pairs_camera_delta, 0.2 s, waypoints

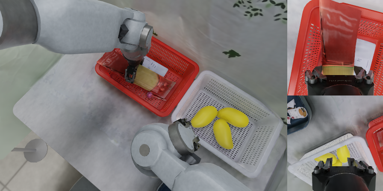R 158 114 590, 45 4 89, -42 -87 25, 42. L -30 -90 765, 2 27 96, 40 -88 24, 84. Camera 764, 1 -31 -95

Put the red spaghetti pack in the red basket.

R: position x=+1 y=+0 z=+1 rotation rx=+0.0 ry=+0.0 rz=+0.1 grip=+1 | L: position x=+0 y=-3 z=-1 rotation rx=+0.1 ry=+0.3 rz=-0.2 grip=-41
